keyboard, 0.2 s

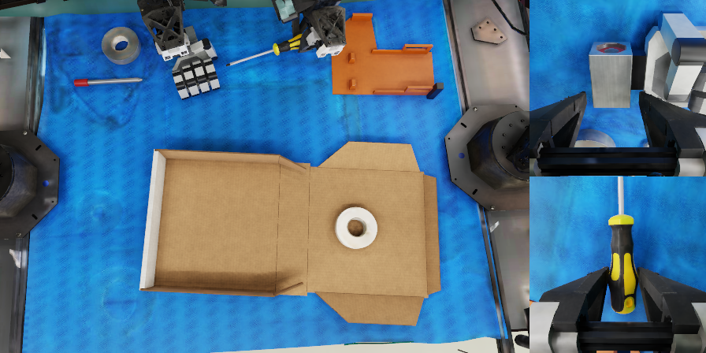R 72 738 427, -33 94 -10, -32 -1 95, 25. L -181 736 429, -1 100 0, 32 0 -95, 46. Camera 771, 0 98 21, 100 0 0

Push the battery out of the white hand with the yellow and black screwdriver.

R> x25 L> d1
